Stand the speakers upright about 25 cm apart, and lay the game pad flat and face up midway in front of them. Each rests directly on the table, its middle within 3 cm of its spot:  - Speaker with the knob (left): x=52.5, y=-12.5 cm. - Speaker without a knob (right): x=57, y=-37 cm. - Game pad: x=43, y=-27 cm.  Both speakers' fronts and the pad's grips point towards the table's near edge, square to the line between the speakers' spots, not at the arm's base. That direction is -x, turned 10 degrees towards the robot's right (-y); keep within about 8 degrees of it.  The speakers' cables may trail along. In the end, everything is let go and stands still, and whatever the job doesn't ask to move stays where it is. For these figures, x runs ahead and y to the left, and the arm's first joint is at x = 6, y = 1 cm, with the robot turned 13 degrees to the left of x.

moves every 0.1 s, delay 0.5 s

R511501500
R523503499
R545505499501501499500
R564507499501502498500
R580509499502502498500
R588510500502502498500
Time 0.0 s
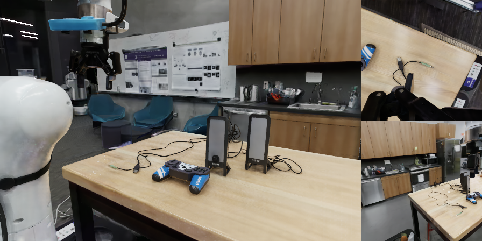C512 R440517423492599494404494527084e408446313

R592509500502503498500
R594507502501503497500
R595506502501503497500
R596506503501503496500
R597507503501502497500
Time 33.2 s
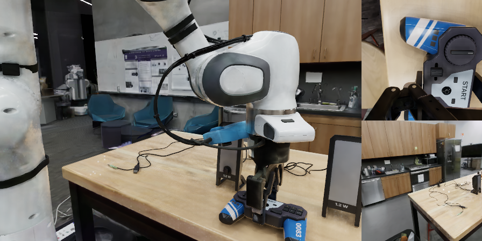C512 R541576362498600498561503579063e450438355

R500503502
R499503501
R499503500
R499503500
R499503500
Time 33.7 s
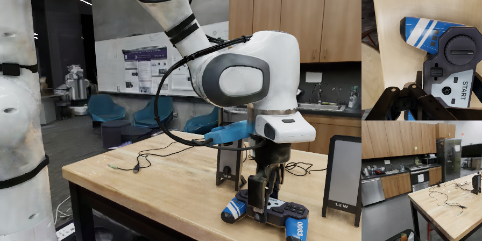C512 R542576363499600500561501579063e450438356

R499503500
R499503500
R499503500
R499503500
R499503500500500500522
R499503500500500500522
R499503500500500500522
R498502500500500500515
R498499499500500500506
R499496498
R499495498
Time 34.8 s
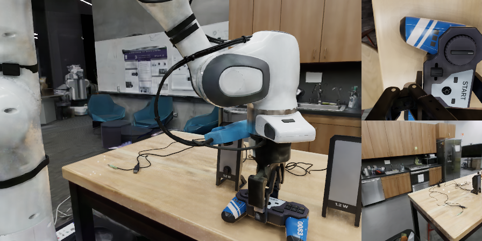C512 R543576363500600500561500579066e450438356

R499495498
R499495499
R499495499
R498496500
R498497499
R497486499
R496475499
R495451498
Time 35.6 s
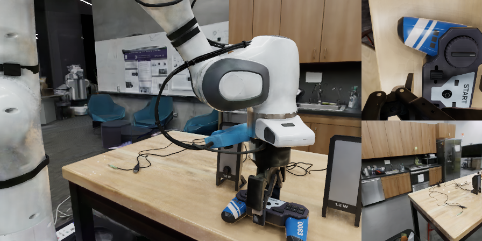C512 R543578363500600500562500579084e451439356

R495431497
R492421493
R487420488
R484436485498503501500
R482451484498503501500
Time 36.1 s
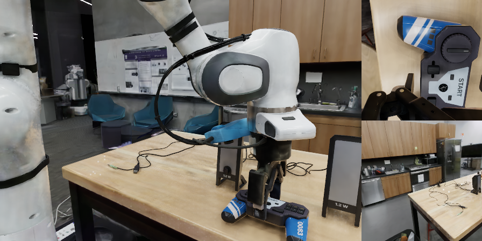C512 R543574364501600501561499579084e448438354

R487473489498503501500
R492488493497503501500
R496499497497503502500
R497504498496502502500
R498505498497502502500
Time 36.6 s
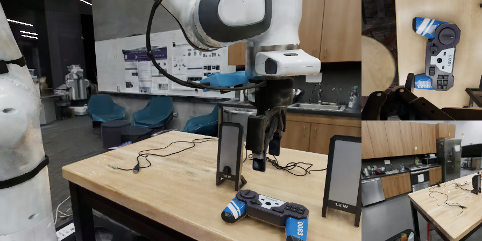C512 R540548361501600502560498580084e431435346

R499504498497503502500
R500503499497502502500
R501503500498502501500
R502502500
R502501499
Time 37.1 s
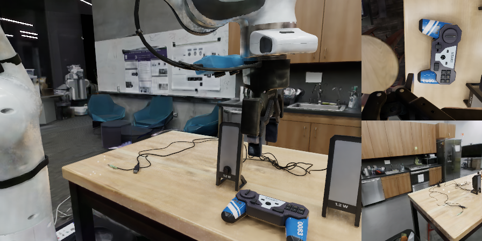C512 R538542359501600502560497580084e425435343

R503500499
R503499499
R503498499
R503498499
R502499499
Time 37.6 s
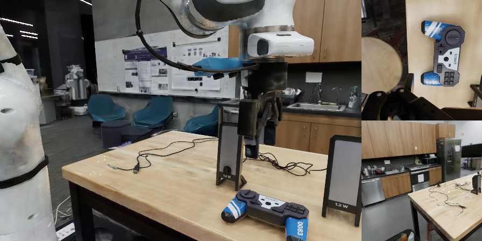C512 R537543359500600500562500579084e426435343

hold
hold
hold
hold
hold
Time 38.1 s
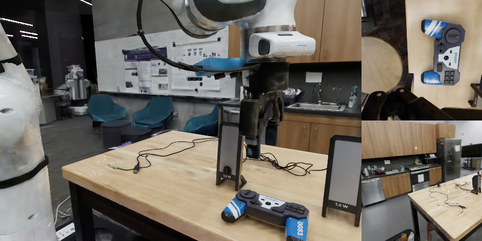C512 R538543359500600500562500579084e426435343

hold
hold
hold
hold
hold
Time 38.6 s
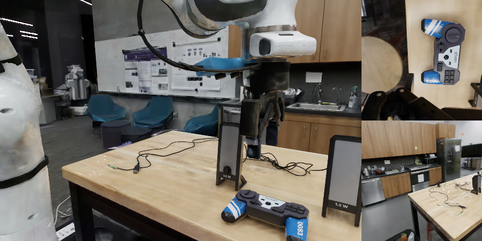C512 R538543359500600500562500578084e426435344

hold
hold
hold
hold
hold
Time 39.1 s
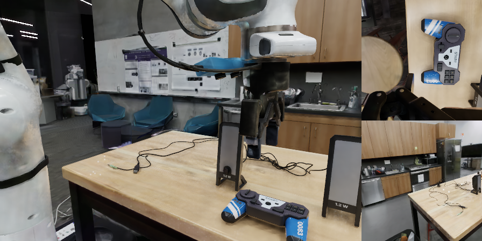C512 R538543359500600500562500578084e426435344

done
